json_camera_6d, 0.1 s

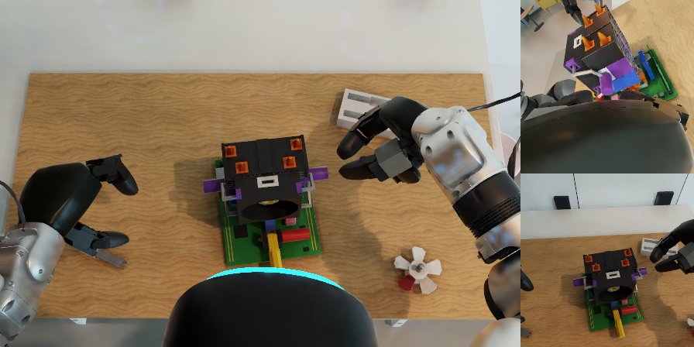R 105 -13 802, -85 41 32, 1 -61 80, 26, tips -30 66 135, -29 100 127, -56 40 57. L -163 47 798, 56 28 78, 13 -96 25, 45, tips 5 56 133, 6 110 136, 43 42 57. Camera 859, -1 -38 -92
{"right": {"position": [0.105, -0.013, 0.802], "rotation": [-0.524, -0.679, -0.514, 0.006, -0.606, 0.795], "gripper": 0.026, "thumb": [-0.030, 0.066, 0.135], "index": [-0.029, 0.100, 0.127], "middle": [-0.056, 0.040, 0.057]}, "left": {"position": [-0.163, 0.047, 0.798], "rotation": [-0.819, 0.035, 0.573, 0.133, -0.960, 0.248], "gripper": 0.045, "thumb": [0.005, 0.056, 0.133], "index": [0.006, 0.110, 0.136], "middle": [0.043, 0.042, 0.057]}}

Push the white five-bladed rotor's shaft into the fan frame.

{"right": {"position": [0.105, -0.013, 0.802], "rotation": [-0.523, -0.680, -0.513, 0.005, -0.605, 0.796], "gripper": 0.033, "thumb": [-0.030, 0.067, 0.135], "index": [-0.029, 0.099, 0.126], "middle": [-0.056, 0.040, 0.057]}, "left": {"position": [-0.178, 0.055, 0.806], "rotation": [-0.895, -0.096, 0.436, 0.220, -0.945, 0.244], "gripper": 0.052, "thumb": [0.005, 0.056, 0.133], "index": [0.006, 0.109, 0.136], "middle": [0.043, 0.042, 0.057]}}
